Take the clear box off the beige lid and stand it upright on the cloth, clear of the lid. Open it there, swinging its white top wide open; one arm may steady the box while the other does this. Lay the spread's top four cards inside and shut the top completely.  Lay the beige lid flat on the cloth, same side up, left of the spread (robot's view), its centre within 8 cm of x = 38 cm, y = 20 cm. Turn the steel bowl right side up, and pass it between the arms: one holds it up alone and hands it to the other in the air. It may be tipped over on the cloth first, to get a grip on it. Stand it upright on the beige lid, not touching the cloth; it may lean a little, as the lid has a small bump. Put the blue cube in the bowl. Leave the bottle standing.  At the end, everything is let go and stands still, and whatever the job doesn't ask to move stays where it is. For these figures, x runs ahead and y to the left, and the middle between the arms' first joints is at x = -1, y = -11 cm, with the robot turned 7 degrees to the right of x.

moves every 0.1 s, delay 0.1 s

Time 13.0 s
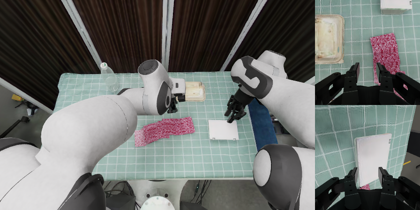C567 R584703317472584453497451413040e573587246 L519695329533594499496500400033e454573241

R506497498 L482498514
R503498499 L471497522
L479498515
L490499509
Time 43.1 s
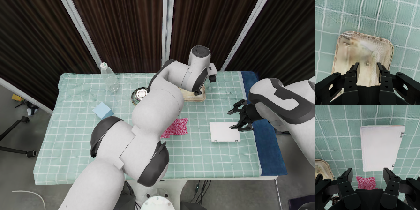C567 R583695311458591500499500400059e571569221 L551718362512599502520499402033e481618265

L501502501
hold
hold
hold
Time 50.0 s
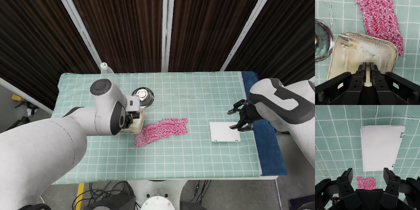C567 R583695311458591500499500400059e571569221 L464702312512599500505499400006e442564225

L479500488
L467500482500502499493
L479498488
L483500490
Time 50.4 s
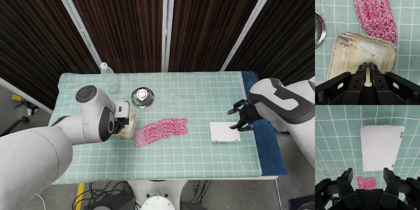C567 R583695311458591500499500400059e571569221 L455702306513599500503499400006e438562220

L479503487500502500493
L466503481500503500493
L479500489
L483504491
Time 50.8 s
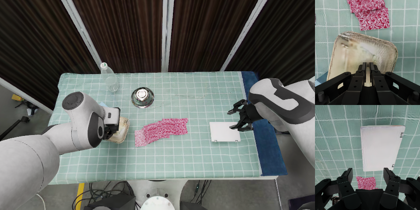C567 R583695311458591500499500400059e571569221 L446703301513599499500499400006e436561217

L480510489500502500493
L469513484
L470516485
L476518486
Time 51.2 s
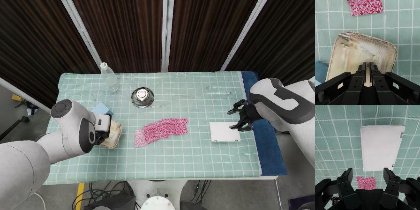C567 R583695311458591500499500400059e571569221 L436707295512599499498500400007e434561216

L480520487
L482520490
L488516495
L490513497
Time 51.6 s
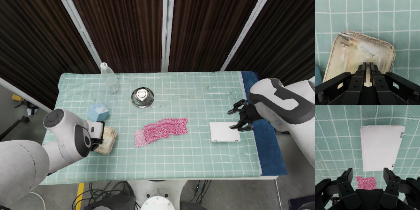C567 R583695311458591500499500400059e571569221 L428714290512599499498499400007e433562220

L491511496
L492509497
L494507498
L496504500
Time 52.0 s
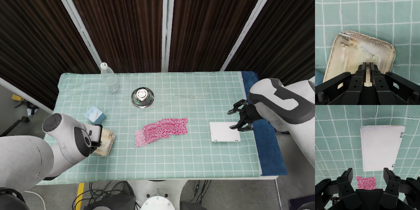C567 R583695311458591500499500400059e571569221 L425718289513599499498499400007e434563225

L498504501
L498506501
L498508501
L498507501
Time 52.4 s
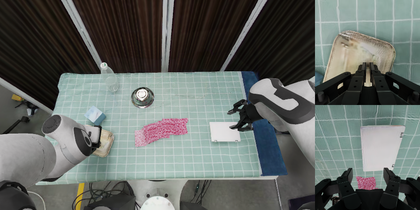C567 R583695311458591500499500400059e571569221 L424720288513599499498499400007e434564227

L499504501
L498503501
L499502501500500500523
L499502502500500500523
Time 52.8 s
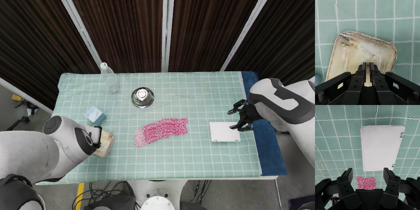C567 R583695311458591500499500400059e571569221 L423722288513599499498499400007e435565229

L499501502500500500522
L499501502501500500513
hold
hold
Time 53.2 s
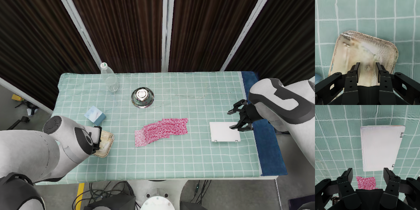C567 R583695311458591500499500400059e571569221 L423722288513599499498499400030e435565230

hold
hold
hold
R488501507502496500495 L501485503
R476502513505491501495 L503470505
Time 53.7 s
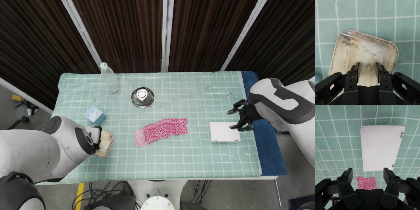C567 R583695311458591500500500400058e571569222 L423722288512599500498500400030e434565228

R468503517506489501500 L504460504
R471504516506489501494 L507469509
R474502515506489501494 L511479519499499499500
R474502515506490501495 L515483525
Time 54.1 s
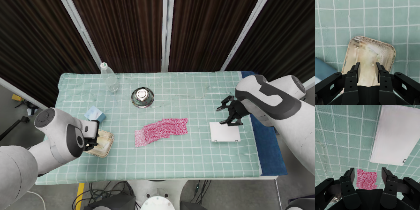C567 R571696317456590500516508402050e569570224 L425709292513599500498501400030e432561216

R473503515506490501494 L517489528499499498500
R473503515507490501494 L516497528499498498500
R473502516507490501494 L518501531
R472502515506490501494 L519501532500499498500
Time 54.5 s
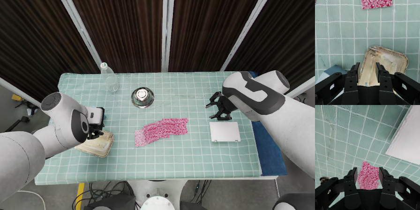C567 R560697323455589501531517406042e567572228 L432705304515599500500500400030e434562220

R472503515506490501494 L518499531
R473503516506490501500 L517500530500498498500
R473503516506489501494 L518501531499498498500
R473502516506489501494 L518500532
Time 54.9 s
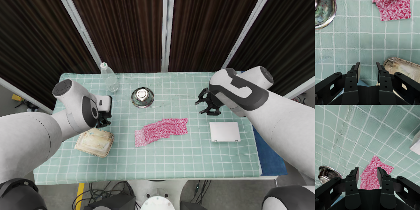C567 R548698329453588502545525414035e565574231 L439705317518598501502500400030e437565230

R473502516506490501500 L517500531499499498500
R473502515506490501494 L517500531500498498500
R472502516506489501494 L518500531
R473503516506490501500 L517500531500499498500
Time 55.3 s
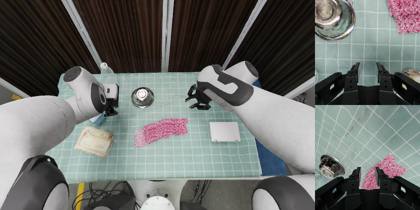C567 R538698334452588501556532424028e564576235 L446705328520598501504500400030e440569238

R473503516506490501494 L518500531499498498500
R473502515506489501494 L517500532
R473502516506489501500 L517500531499499498500
R472503516506489500495 L517503531500499498500
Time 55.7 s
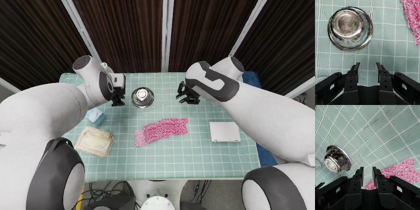C567 R524699341450586501568540439018e562581241 L454706343523597501506500400030e443575247

R471503516506489500495 L516507531500498498500
R473502515506490501500 L514509528
R473502516506489501494 L509504515
R473503517506488501494 L501498504
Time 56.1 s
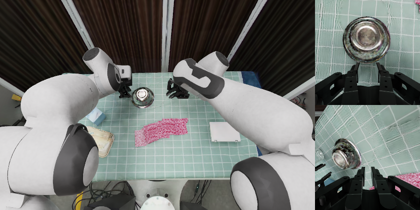C567 R512700347448586500576546454012e559586246 L461709354525597502507500400030e445581255

R472502516505490501495 L497497497
R474503514506489501494 L498498498
R479505512506489501494
R480505512505490501494
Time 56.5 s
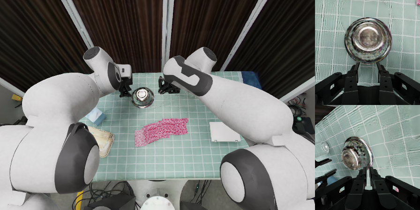C567 R503701352447585499581550470007e557591251 L461708355525597502508500400030e445581256

R485507509506489501500
R490507506506489501500
R493507504505491501500
R495505504503495500499
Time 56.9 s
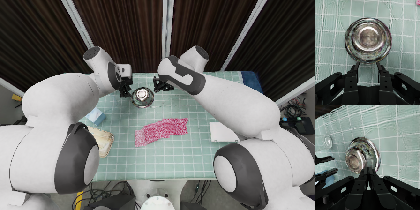C567 R496705355446584497584553489001e556597255 L461708355525597502507500400030e445581255

R497504503503495500499
R498505501503494500499
R498507501503494501499
R499507501503494501499
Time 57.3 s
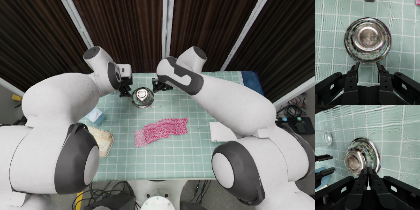C567 R494707356446584497584554498001e556600256 L460708354525597502507500400030e446581255

R499506502504493501499
R499503501503496500499
hold
hold
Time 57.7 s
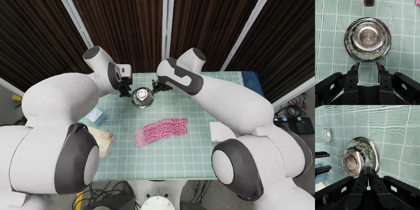C567 R494709356446584496584555506001e556602258 L460708354525597502507500400030e446581255

hold
hold
hold
hold
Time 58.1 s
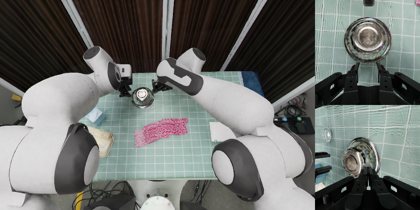C567 R494709356446584496584554506001e556602258 L460708354525597502507500400030e446581255

hold
hold
R500511500 L501511500
R499522501 L502521501
R499520501 L502520502
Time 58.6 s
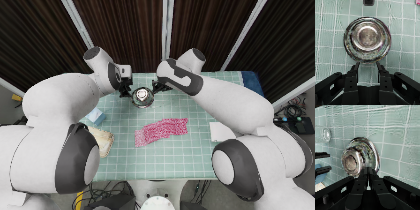C567 R494710356446584496584554506001e556602258 L460709354525597501508499400030e446581255

R498515502 L502516503
R499510502 L501511503
R499514501 L501515502
R499513502 L502513503
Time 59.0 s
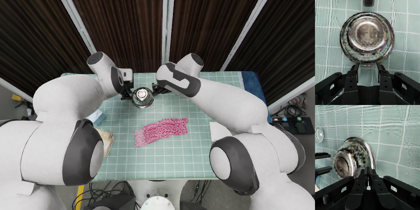C567 R494718356446584496584554506001e556606260 L461717354524597501508499400030e446585259

R498507502 L503507503
R497504502 L503505503
R496506500 L504506502
R495505501 L505505503
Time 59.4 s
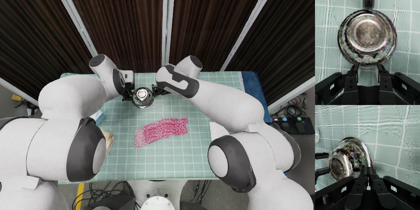C567 R493720356446584496584554506001e556608261 L461719354524597501508499400030e447586260

R494501501 L506501503
R493500501 L507501502
R491501500 L509501502
R488501500 L512501502
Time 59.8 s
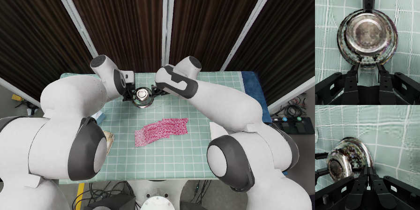C567 R493722356446584497584554506001e556609261 L462720354524597501508500400030e447587261

R488500500 L512501502
R489500499 L512501502
R489500499 L512501501
R489500499 L512501501
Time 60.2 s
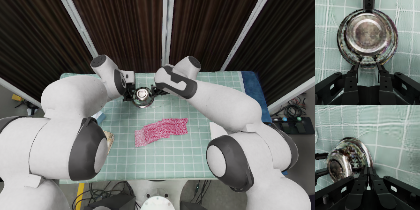C567 R493722356447585497584553506001e555609261 L462720355523597502508500400030e447587261

R489500499 L512501501
R489500499 L512501501
R489500499 L512501501
R489500499 L512501501
R489497499 L512498501
R489494499 L512495501
R489491498 L512492500500500497500
R490488496 L512490499500500496500
R491488492 L513493495500500492500
R492488491 L515495494500500490500
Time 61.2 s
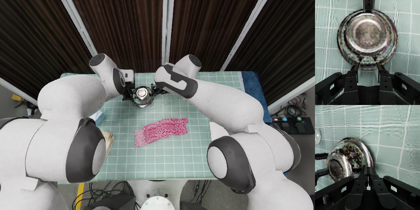C567 R493719356447585497585553506001e555607260 L462718354525597502508500400030e446586260

R491487488 L515497492501500487500
R491485488 L515496492501501487500
R491484486499499500499 L515496490502501486500
R490485486500499499499 L515496490501501486500
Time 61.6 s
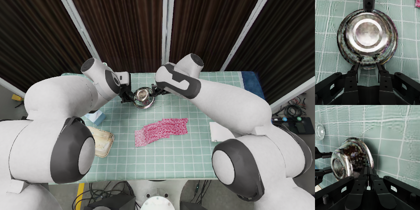C567 R494713353447585497585553506001e556601257 L463717351539592503508499400030e441584259

R489486485500500494499 L515496490501500485500
R488486485500500491499 L515495490501500485500
R486485485501500489499 L514494491502500486500
R485486485500500489499 L514493491502500486500
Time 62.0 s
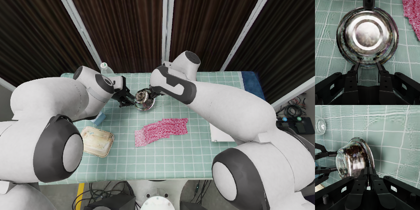C567 R493706348456590497590544507001e553594252 L464718346554584504508499400030e436584259

R486490486500500489499 L514492492502500486500
R484492487500500489499 L512493494502500487500
R482493488500500489499 L511494495501501487500
R482494488500500489499 L512494496501501487500
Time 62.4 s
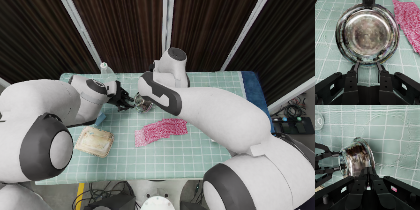C567 R490701344470595499595530507001e547588247 L465717342565576505509500400030e431584259

R479495490500500489499 L510494498501500488500
R479497492500500489499 L509493500502500489500
R478499493500500489499 L508493501502500491500
R478500494500500489499 L507492502501500491500
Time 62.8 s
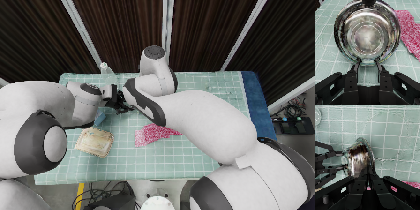C567 R484696340488599500599512508001e539586243 L465719339575566505508499400030e426586260

R477503495500500490499 L505493503501500492500
R477504496500500491499 L504494504501500493500
R477505497500500493499 L500499503501500495500
R478505498499500493499 L497503501501500497500
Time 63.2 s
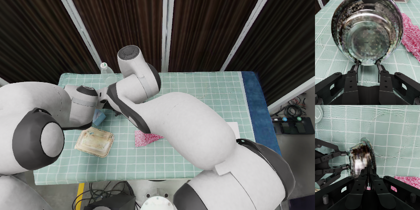C567 R476694339503600501600497508001e532589242 L463720338579562505508499400030e424588262

R479503499499500497499 L494503501501500497500
R480502500 L492503502
R488496500 L492502502501500502500
R492489500 L493502502500500506500
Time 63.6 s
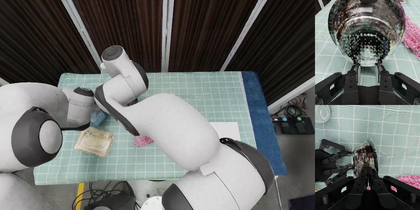C567 R469694339507600501599493508001e528592243 L460721338580560506508499400030e422589262

R502484501499500502499 L495499501500500509500
R511482501499500504499 L495498500499500511500
R525495500499500509514 L493498499499500512500
R531507501499500513511 L493499499499500511500
